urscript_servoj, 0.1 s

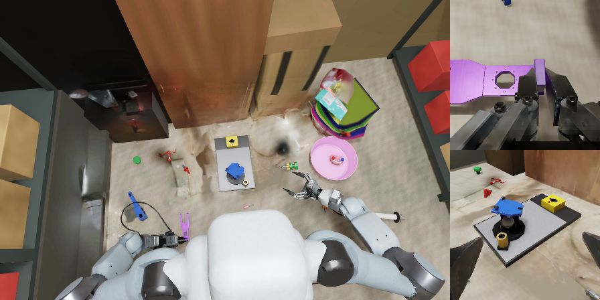R joints -98 31 21 89 38 29 -37, 316 -272 233, 58 73 -36, 79 -62 0, 90. L joints 87 -32 4 -79 0 -30 36, 109 252 51, 0 -70 -71, -100 -2 1, 9. Camera 51 38 1493, 34 -2 -94, -11 -99 -1
servoj([-1.7040, 0.5490, 0.3695, 1.5450, 0.6643, 0.5074, -0.6518]) # right
rq_move(28) # right
servoj([1.5185, -0.5524, 0.0624, -1.3817, 0.0019, -0.5190, 0.6294]) # left
rq_move(233) # left

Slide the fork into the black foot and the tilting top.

rq_move(29) # right
servoj([1.5100, -0.5262, 0.0471, -1.5028, -0.0329, -0.4260, 0.6591]) # left
rq_move(255) # left
